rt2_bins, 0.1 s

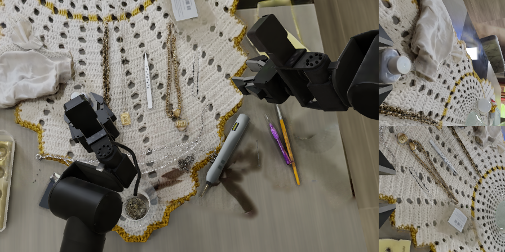R 505 -122 149, 43 44 -79, 70 -71 -1, 39. L 514 233 34, 77 39 -50, 45 -89 0, 51. Camera 207 23 909, 26 -3 -97, -10 -99 0

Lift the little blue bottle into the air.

0 123 136 133 130 127 135 157 128 127 128 127 129 129 173
